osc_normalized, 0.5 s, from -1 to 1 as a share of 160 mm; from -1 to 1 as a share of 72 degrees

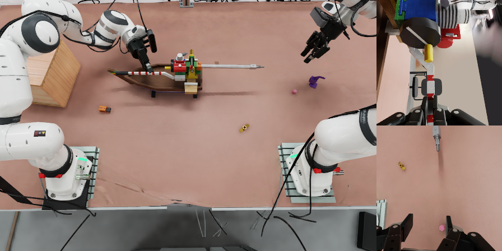R 410 -514 215, -29 41 -87, 92 -12 -37, 53. L 378 165 178, -88 -47 2, 2 -1 100, 12. Camera -225 8 1027, 37 -1 -93, -2 -100 0

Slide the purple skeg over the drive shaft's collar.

[-0.084, -0.363, -0.093, 0.037, -0.085, -0.081, -0.22, 0.000, 0.000, 0.000, 0.000, 0.000, 0.000, 1.00]
